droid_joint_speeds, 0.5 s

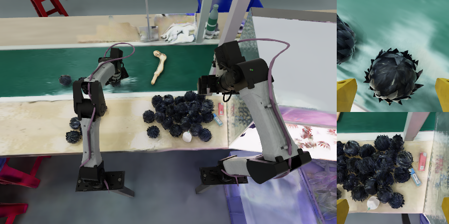R joints 16 77 97 -83 7 14, 273 -220 320, 49 1 -87, 0 -100 -1, 94. L joints -7 138 116 -44 -18 -32, 560 259 55, 42 27 -87, 48 -88 -4, 84. Camera -129 -18 865, 49 -2 -87, -5 -100 0

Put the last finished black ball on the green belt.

[0.00, 0.00, 0.00, 0.00, 0.00, 0.00, 0.00, 0.17, -0.53, -0.74, 0.20, 0.31, 0.65, 0.11]
